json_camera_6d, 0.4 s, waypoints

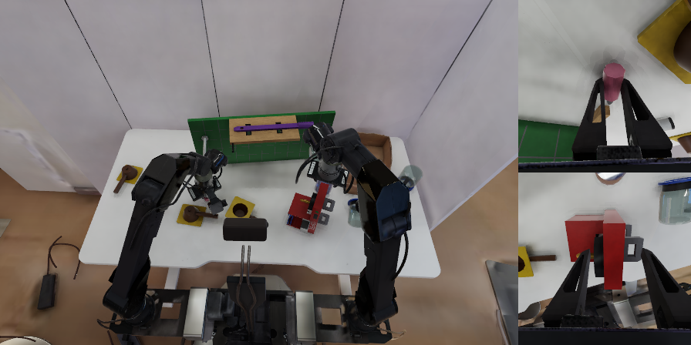R 199 29 912, 11 36 93, 93 29 -22, 53. L -198 83 1122, -13 39 91, -86 41 -30, 18. Camera 992, 0 -57 -82
{"right": {"position": [0.199, 0.029, 0.912], "rotation": [0.348, -0.888, 0.301, 0.931, 0.290, -0.222], "gripper": 0.053}, "left": {"position": [-0.198, 0.083, 1.122], "rotation": [0.494, 0.822, -0.284, -0.860, 0.414, -0.298], "gripper": 0.018}}

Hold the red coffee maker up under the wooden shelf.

{"right": {"position": [0.199, 0.029, 0.912], "rotation": [0.349, -0.888, 0.300, 0.931, 0.290, -0.222], "gripper": 0.052}, "left": {"position": [-0.197, 0.083, 1.122], "rotation": [0.495, 0.821, -0.284, -0.860, 0.415, -0.297], "gripper": 0.031}}
